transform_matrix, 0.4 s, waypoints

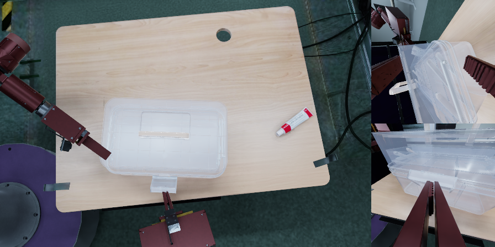R 444 -206 120, 16 94 -31, 99 -17 0, 0. L 342 -40 144, 40 -75 -53, -25 47 -85, 92. Camera 474 -259 946, 11 23 -97, 90 -44 0
right matrix: 0.056 0.985 0.163 0.444 0.301 -0.172 0.938 -0.206 0.952 -0.003 -0.306 0.120; gripper: 0.000
left matrix: -0.880 -0.250 0.404 0.342 -0.475 0.467 -0.746 -0.040 -0.003 -0.848 -0.530 0.144; gripper: 0.092

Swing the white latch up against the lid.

right matrix: 0.057 0.985 0.163 0.449 0.315 -0.173 0.933 -0.197 0.947 -0.002 -0.320 0.126
left matrix: -0.881 -0.255 0.399 0.342 -0.473 0.475 -0.742 -0.037 0.000 -0.842 -0.539 0.142
